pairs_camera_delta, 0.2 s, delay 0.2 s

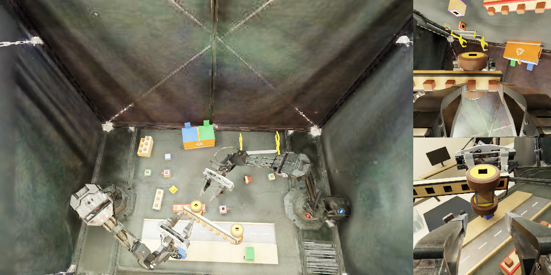R 0 259 1062, -58 72 -39, -79 -37 49, 47. L -80 328 1010, 55 -57 61, -83 -34 44, 45. Camera 1240, 0 -44 -90

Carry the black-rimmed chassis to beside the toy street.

R: position x=+22 y=+1 z=+9 rotation rx=+10.5 ry=+13.6 rz=+1.3 grip=+1 | L: position x=-2 y=+12 z=-1 rotation rx=-15.2 ry=-5.5 rz=-0.4 grip=-45
